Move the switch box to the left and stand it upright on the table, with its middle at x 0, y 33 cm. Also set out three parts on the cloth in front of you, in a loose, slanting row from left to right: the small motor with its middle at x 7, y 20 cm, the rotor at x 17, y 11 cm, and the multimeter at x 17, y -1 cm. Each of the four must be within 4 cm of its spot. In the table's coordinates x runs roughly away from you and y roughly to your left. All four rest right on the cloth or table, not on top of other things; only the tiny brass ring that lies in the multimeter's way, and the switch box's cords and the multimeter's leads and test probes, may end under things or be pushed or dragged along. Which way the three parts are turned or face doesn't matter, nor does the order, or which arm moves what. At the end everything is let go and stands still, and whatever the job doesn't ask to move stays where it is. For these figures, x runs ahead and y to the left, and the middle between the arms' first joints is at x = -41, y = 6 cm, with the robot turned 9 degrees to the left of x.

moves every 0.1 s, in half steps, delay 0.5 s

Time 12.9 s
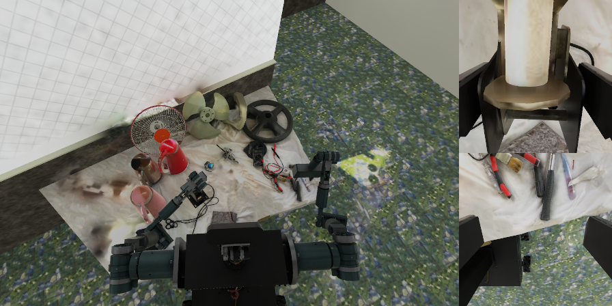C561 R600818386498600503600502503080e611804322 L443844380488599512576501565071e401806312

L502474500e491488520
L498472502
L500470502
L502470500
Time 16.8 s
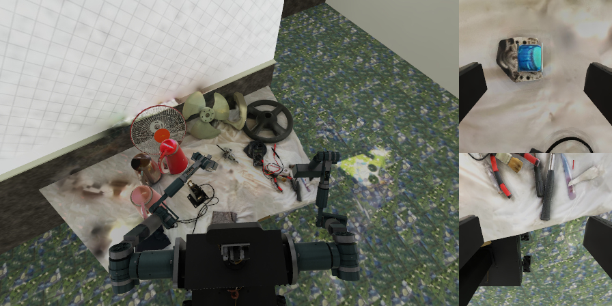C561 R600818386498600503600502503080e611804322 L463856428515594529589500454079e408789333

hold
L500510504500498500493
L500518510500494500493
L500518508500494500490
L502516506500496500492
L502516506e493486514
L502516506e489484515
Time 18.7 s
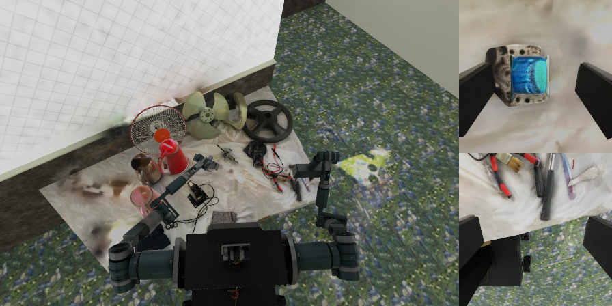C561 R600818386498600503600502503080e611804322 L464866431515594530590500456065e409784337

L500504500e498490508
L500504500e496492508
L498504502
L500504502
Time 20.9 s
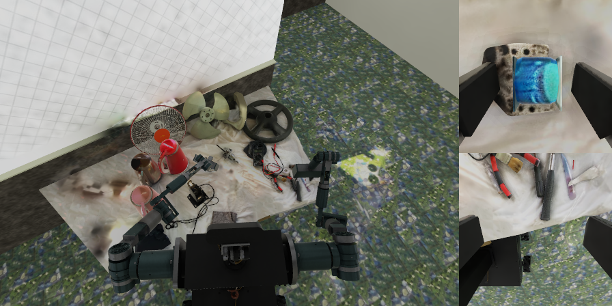C561 R600818386498600503600502503080e611804322 L464870432514594530590500457050e410781339

L500500500500500500487
L500500500500500500493
L500500500500500500493
L500488500500500500493
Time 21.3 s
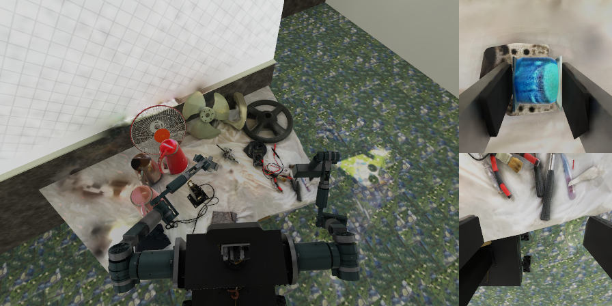C561 R600818386498600503600502503080e611804322 L464870432514594530590500457033e410781339

L500476500
L502470502
L500470502
L500470502
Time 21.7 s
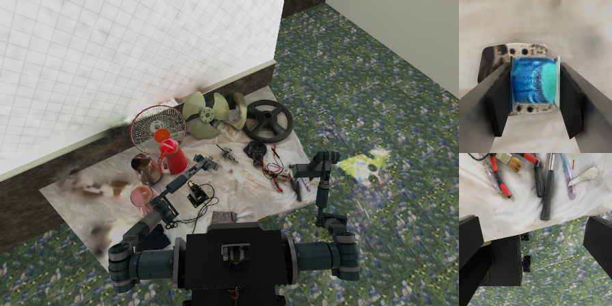C561 R600818386498600503600502503080e611804322 L464870432514594530590500457031e410781339

L500472502
L500476502
L500486500
hold
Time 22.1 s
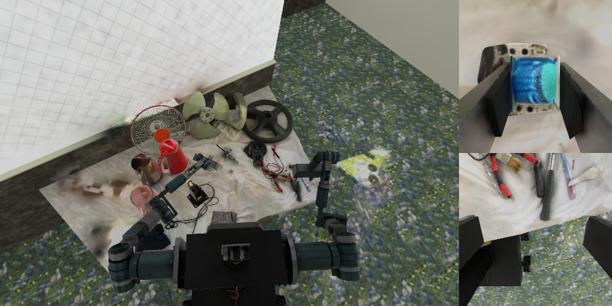C561 R600818386498600503600502503080e611804322 L464865432514594530590500457031e408781339

hold
hold
L511508485e504512492
L539526438498504504490e508544466
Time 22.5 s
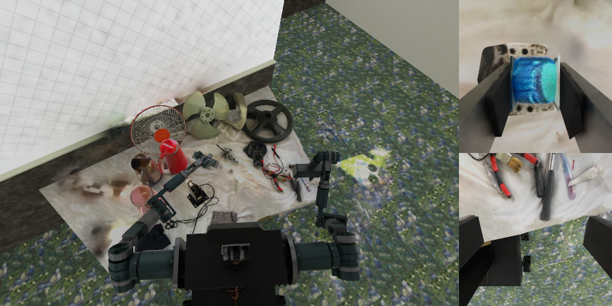C561 R600818386498600503600502503080e611804322 L464860432514594530590500457031e407781339

L570538385498506504490e513576437
L585532352e514594411
L576516348e517592399
L556502373500496494490e515572407
L534496420500494494490e509544436
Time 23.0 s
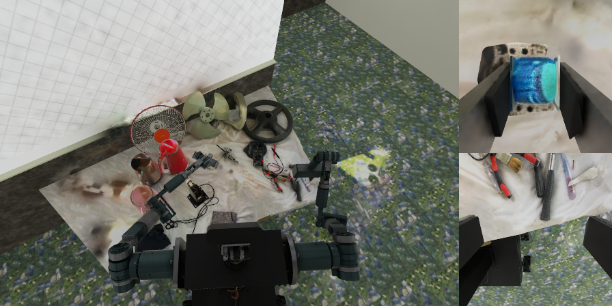C561 R600818386498600503600502503080e611804322 L465860430513594531590502457031e407784337

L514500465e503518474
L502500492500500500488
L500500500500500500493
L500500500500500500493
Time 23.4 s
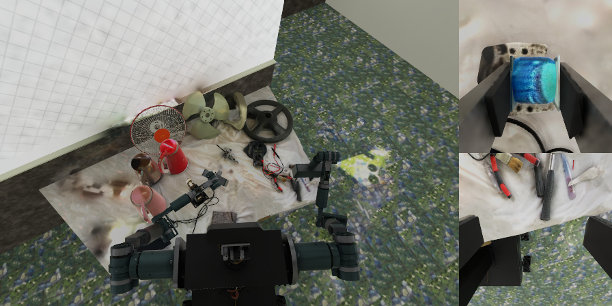C561 R600818386498600503600502503080e611804322 L482865398513594531590502456031e410800320

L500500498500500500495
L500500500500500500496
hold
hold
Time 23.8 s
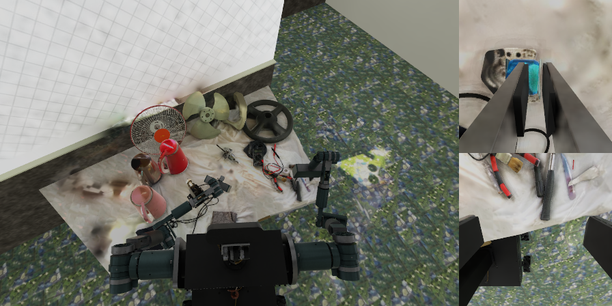C561 R600818386498600503600502503080e611804322 L484864394514594531590501457010e411804314

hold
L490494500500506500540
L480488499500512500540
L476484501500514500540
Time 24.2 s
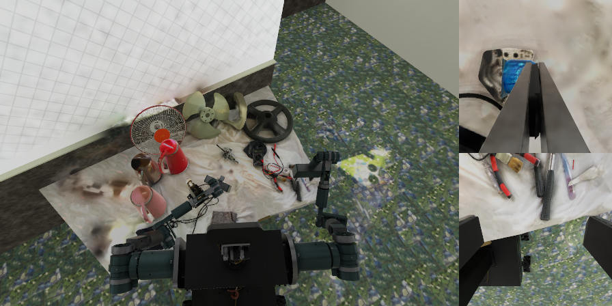C561 R600818386498600503600502503080e611804322 L484864394514594531590500457000e410805315

L476484501500512500525
L486490503500506500513
L496498502
hold
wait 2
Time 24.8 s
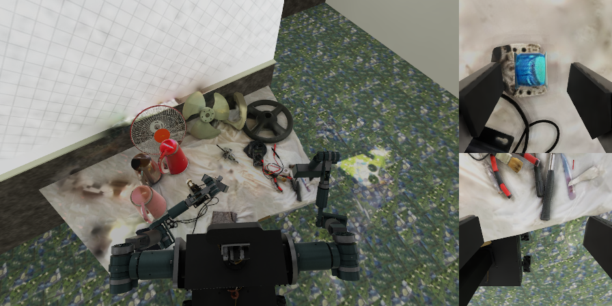C561 R600818386498600503600502503080e611804322 L479861394517594529586500449062e406804315

L504506500500498500500
L506514502
L504516502500496500500
L504512502
L504512502500496500500
L502512502
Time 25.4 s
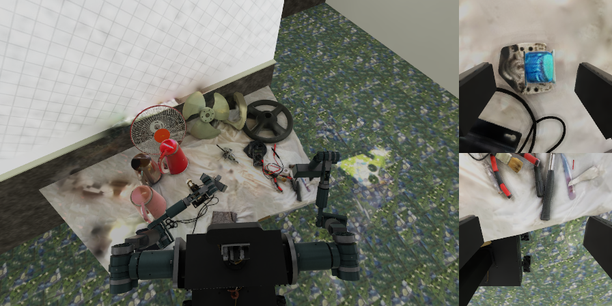C561 R600818386498600503600502503080e611804322 L479861394517594529586500449064e405804315

L502510500
L502508502
L502508502
L502508502
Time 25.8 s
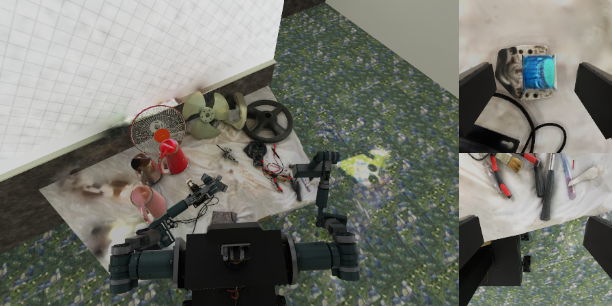C561 R600818386498600503600502503080e611804322 L480864395516594530587501451064e406804315

L502506500
L500506500
L500506502
L500506502
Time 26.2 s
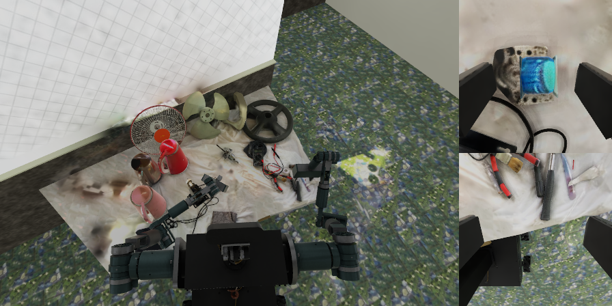C561 R600818386498600503600502503080e611804322 L480865396516594530587501451064e407804315

L502504500
L502504500
L500504500
L500506502
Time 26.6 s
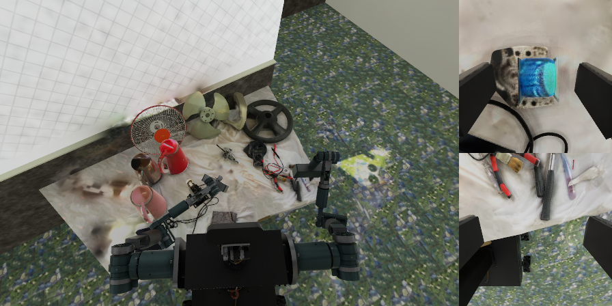C561 R600818386498600503600502503080e611804322 L480867396516594530587501451064e407804315

L500506502
L500504500
L500504500
L500504502
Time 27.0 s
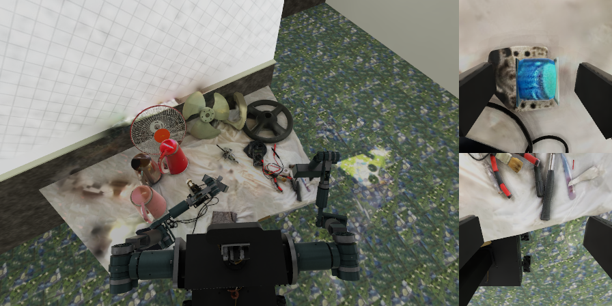C561 R600818386498600503600502503080e611804322 L480868396516594530587501451064e407804315

L502504502
L500504500
hold
hold
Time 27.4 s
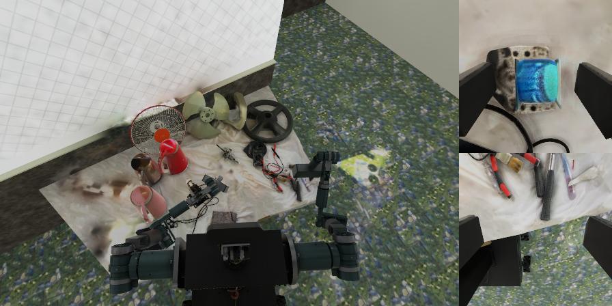C561 R600818386498600503600502503080e611804322 L480869396516594530587501451064e408804315

hold
hold
L500500500500498500493
L500500500500498500493
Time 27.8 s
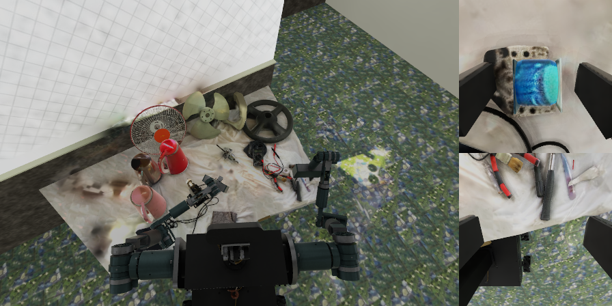C561 R600818386498600503600502503080e611804322 L481870396516594530587501451064e408804315

L500500500500500500487
L502500500500500500487
L500500500500500500487
L500500500500500500487
L500500500500500500487
L500500500500500500487
L500500500500500500487
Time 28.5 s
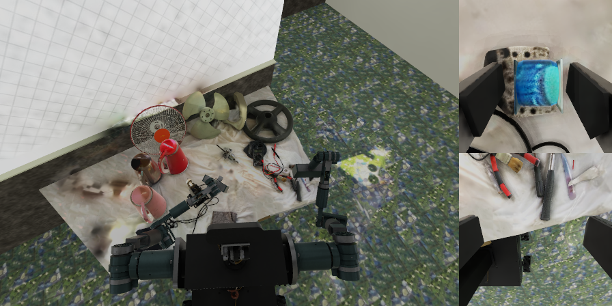C561 R600818386498600503600502503080e611804322 L481870396516594530588501452045e408804315

L500500500500500500493
L500500500500500500493
L502488500500500500493
L504476498
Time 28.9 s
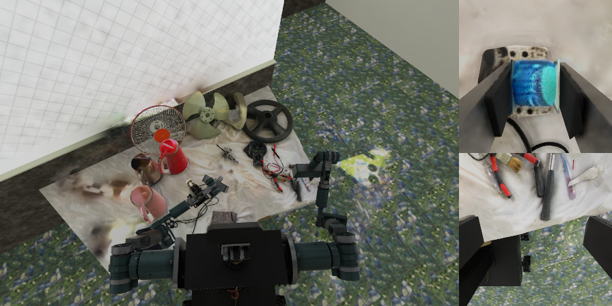C561 R600818386498600503600502503080e611804322 L481870396516594530588501452031e408804315

L502480500
L504490500
L504496498
L504496496
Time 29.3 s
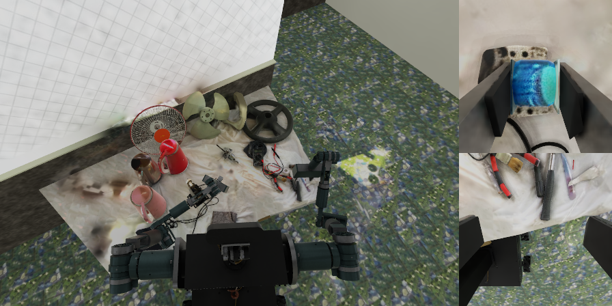C561 R600818386498600503600502503080e611804322 L480869396515594529588501452031e408804315

L504498498
L504498498
L504498498
L504498496
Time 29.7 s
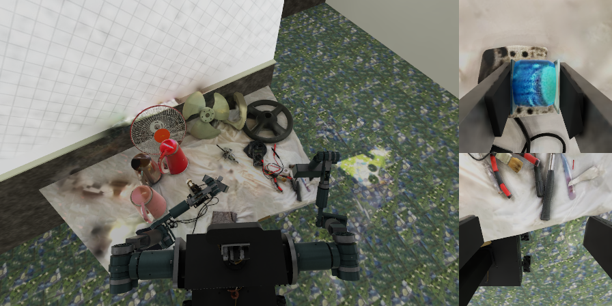C561 R600818386498600503600502503080e611804322 L481867395515594529588501452031e408804315

L504498496
L506496498
L506496498
L504498498
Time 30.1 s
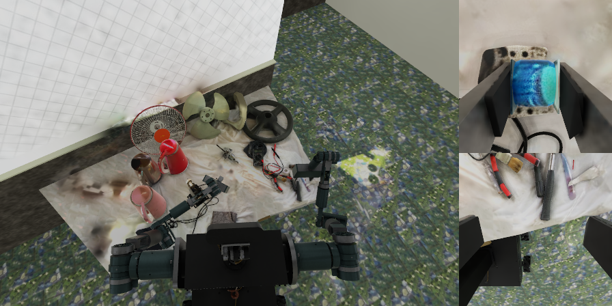C561 R600818386498600503600502503080e611804322 L482867395515594529588501452031e409804315

L504498498
L504498498
hold
hold
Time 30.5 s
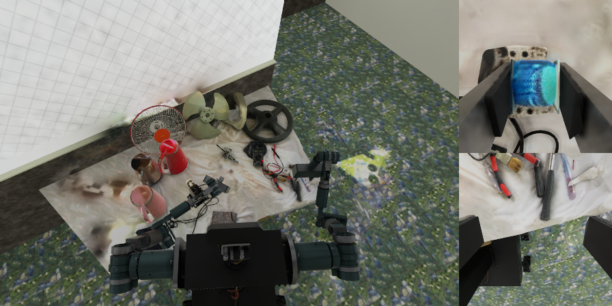C561 R600818386498600503600502503080e611804322 L483866394515594529588501452031e409805315

hold
hold
L500504500
L500506500
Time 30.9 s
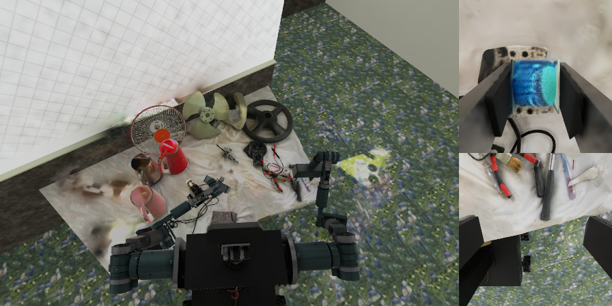C561 R600818386498600503600502503080e611804322 L483866394515594529588501452031e409805315

L500508500
L498508500
L498506500
L500506500
L500504500
L500504500
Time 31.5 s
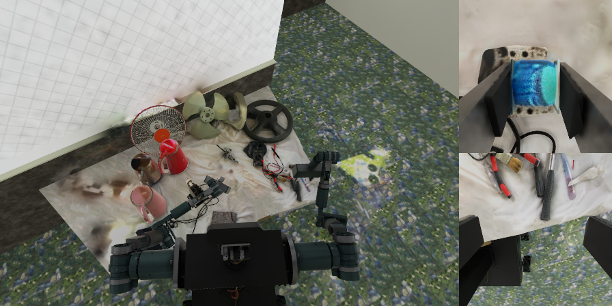C561 R600818386498600503600502503080e611804322 L483867394515594529588501452031e409805314

L500504500
L500506500
L500506500
L500504500
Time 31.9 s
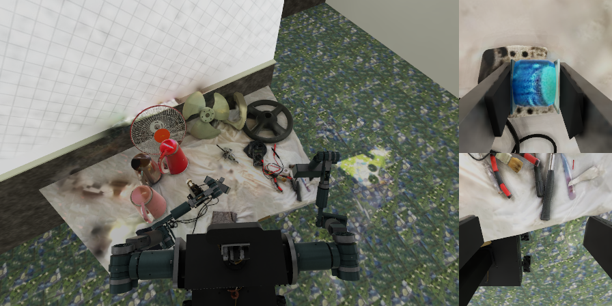C561 R600818386498600503600502503080e611804322 L483868394515594529588501452031e409805314

L500504500
L500504500
L500506500
L500506500
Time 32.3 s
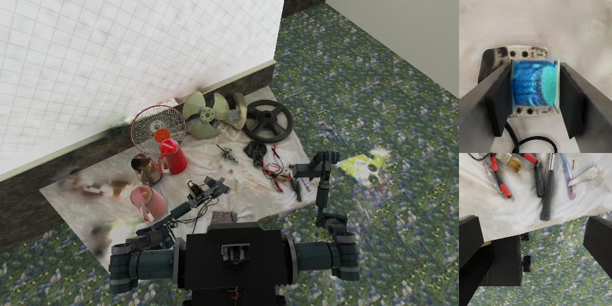C561 R600818386498600503600502503080e611804322 L483869394515594529588501452031e409805314

hold
hold
hold
hold
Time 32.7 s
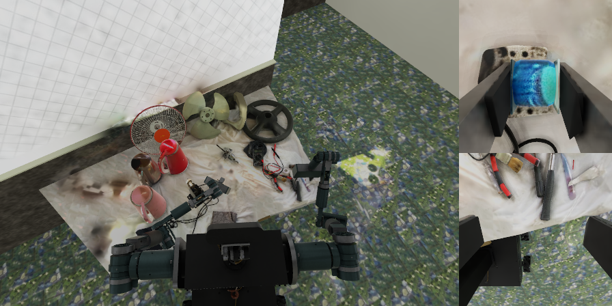C561 R600818386498600503600502503080e611804322 L483870394516594530588501452031e410805314

hold
L500498500500500500540
L500496500500500500540
L500484500500500500532
L500476500500500500510
L500472502
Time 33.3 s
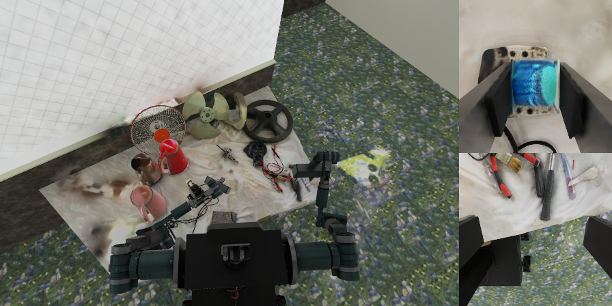C561 R600818386498600503600502503080e611804322 L484870394516594530588501452031e410805314

L500470502
L500470500
L500470500
L500472502
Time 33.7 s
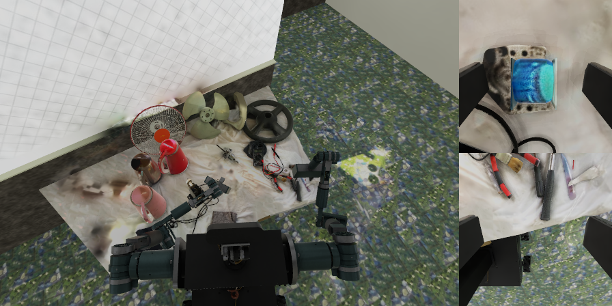C561 R600818386498600503600502503080e611804322 L484868394516594530588500452078e410805314

L502482502
L500492500
L500498500
hold
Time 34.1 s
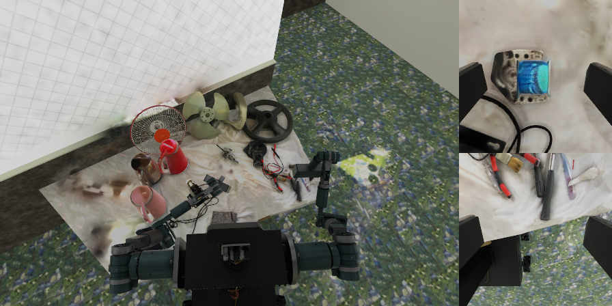C561 R600818386498600503600502503080e611804322 L484862394516594530588500452079e409804315

hold
hold
L502500510502502500500e502500500
L504498532510506498500e504498502
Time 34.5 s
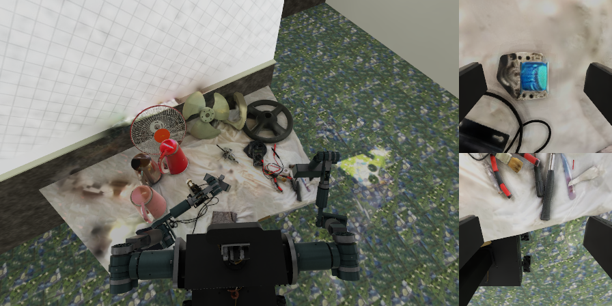C561 R600818386498600503600502503080e611804322 L484859394516594530588501452079e409804316

L509494563520510497500e506496504
L510492587526516497500e510494508
L511488603532520500500e514492509
L509484609536522502500e516492509
L509482605538524504500e514492509
L507480594538524508500e514492509
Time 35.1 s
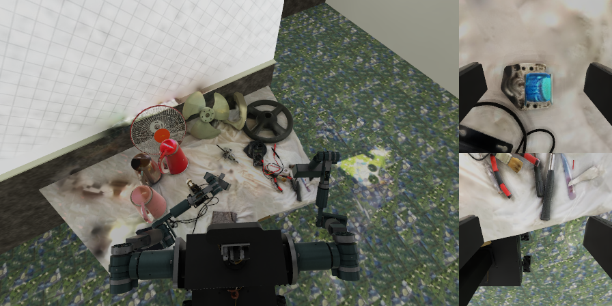C561 R600818386498600503600502503080e611804322 L484859399518592534586502450079e410803316

L506478580536524510500e514492509
L507480564530522507500e510494506
L504486546522516507500e508494504
L503492526514508505500e506496502
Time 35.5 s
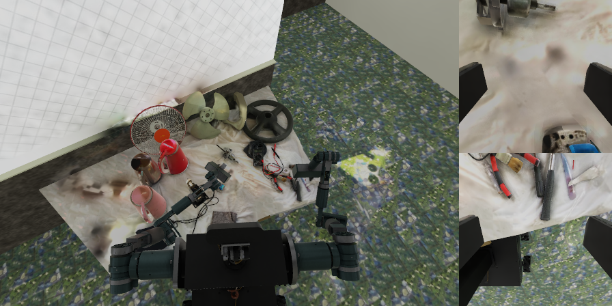C561 R600818386498600503600502503080e611804322 L487856421525581553577516438079e413802318

L502498508e502500500
hold
hold
hold
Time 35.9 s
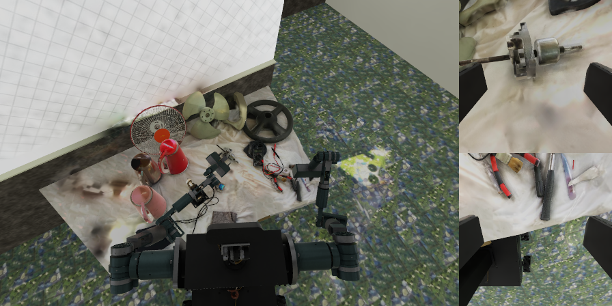C561 R600818386498600503600502503080e611804322 L489851438532567568563538433079e415800320

hold
L502508508500500500493
L501514516500500500493
L501514516500500500495e493480526
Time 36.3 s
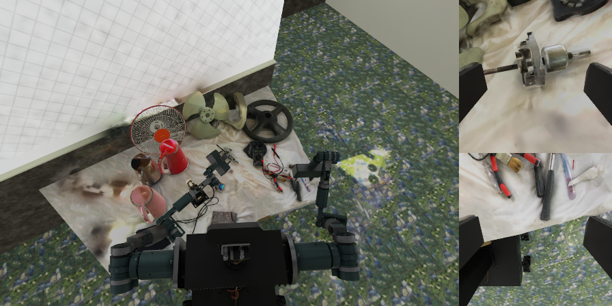C561 R600818386498600503600502503080e611804322 L489851440532565569562540433079e416799320

L501512514e489478529
L499512516
L501512514
L504510510
L502510508e495482520
L502510508e491480524
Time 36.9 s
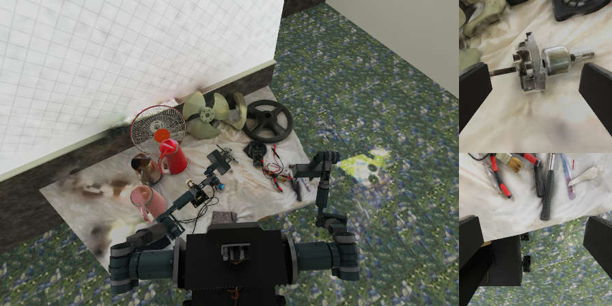C561 R600818386498600503600502503080e611804322 L490854442532565569562541433070e416797323

L498508510
L500506508
L500508506
L502506506
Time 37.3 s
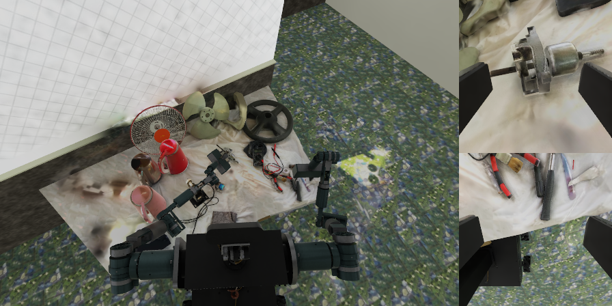C561 R600818386498600503600502503080e611804322 L491856445533565569562540433070e416794326

L502504504
L502504504e497488512
L502506504e497488514
L498504506
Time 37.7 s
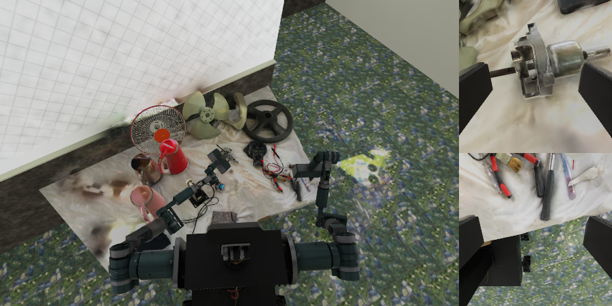C561 R600818386498600503600502503080e611804322 L490858446532565569562541433070e416792329

L500502504
L500502502
L500504502
L500504504
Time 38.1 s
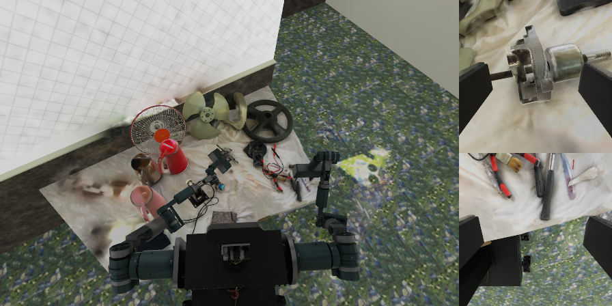C561 R600818386498600503600502503080e611804322 L491859447532565569562541433070e417790331

L502504504
L502504504
L500504504
L500504502
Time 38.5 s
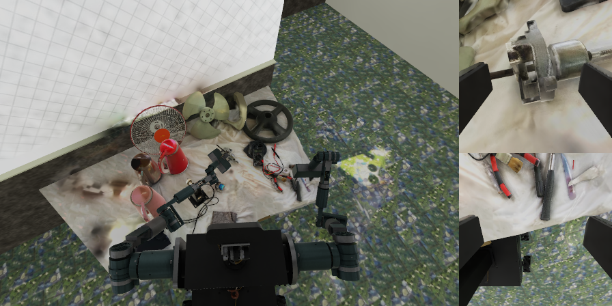C561 R600818386498600503600502503080e611804322 L490860448532565569562541433070e417789331

L500502502
L502504502
L502502502
L500500502
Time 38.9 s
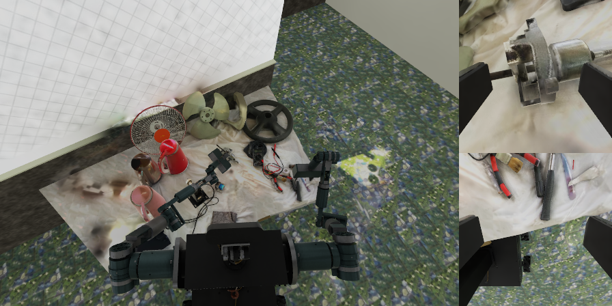C561 R600818386498600503600502503080e611804322 L490861449532565569562541433070e419788332

hold
hold
hold
hold
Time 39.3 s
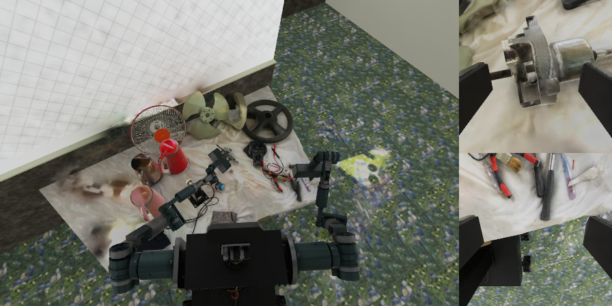C561 R600818386498600503600502503080e611804322 L491862449532565569562541433070e420788332

L504496502500500500491
L508492502500500500491
L506494502500500500483
L502498500500500500483
L500500500500500500483
L500500500500500500483
L500500500500500500483
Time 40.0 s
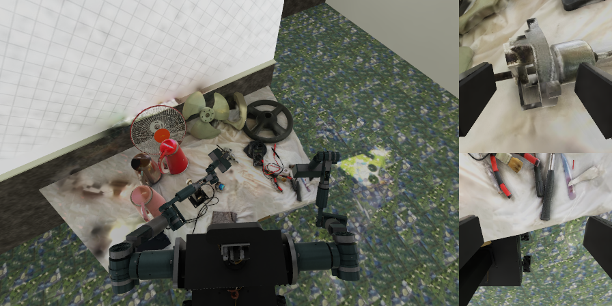C561 R600818386498600503600502503080e611804322 L491861449532565569562541433063e420787333

L500500500500500500483
L500500500500500500483
L502500500500500500491
L500502500500500500491
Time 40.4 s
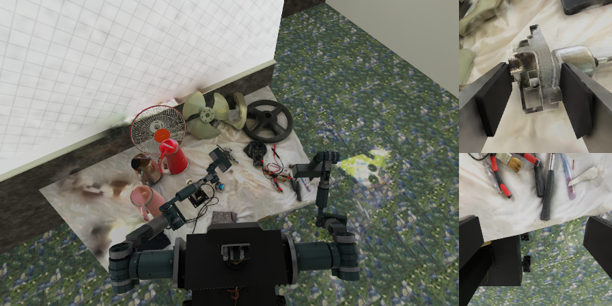C561 R600818386498600503600502503080e611804322 L492860450532565569562540433031e420787333

L500500500500500500491
hold
hold
L500488500
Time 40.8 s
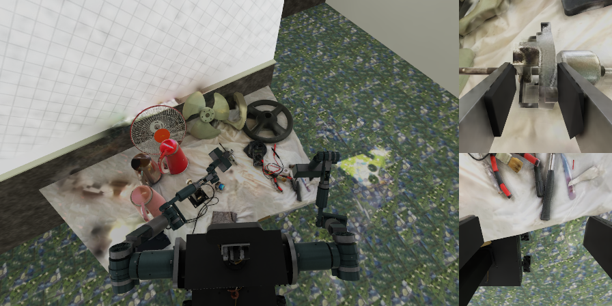C561 R600818386498600503600502503080e611804322 L492860450532565569563540433031e420787333

L500476500
L500474500
L500470502
L500470500
L500470500
L502474500
